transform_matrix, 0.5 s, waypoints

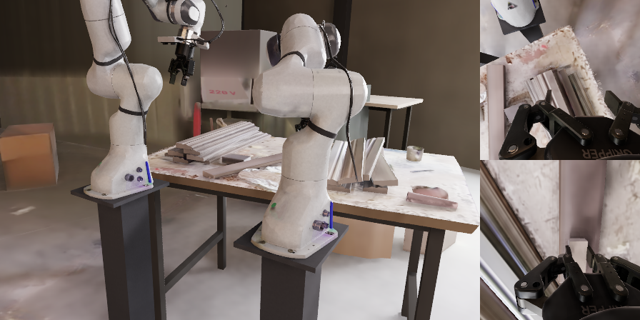R 690 -31 42, -9 3 -99, 31 95 0, 29. L 363 409 304, -28 9 -95, 31 95 0, 88. Camera -807 -624 425, 82 51 -27, 53 -85 1
right matrix: -0.945 0.312 -0.095 0.690 0.310 0.950 0.033 -0.031 0.100 0.002 -0.995 0.042; gripper: 0.029
left matrix: -0.907 0.310 -0.283 0.363 0.296 0.951 0.095 0.409 0.299 0.002 -0.954 0.304; gripper: 0.088

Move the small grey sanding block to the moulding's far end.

right matrix: -0.947 0.304 -0.101 0.691 0.303 0.953 0.032 -0.026 0.105 0.000 -0.994 0.041; gripper: 0.000
left matrix: -0.907 0.310 -0.286 0.363 0.293 0.951 0.102 0.409 0.303 0.008 -0.953 0.304
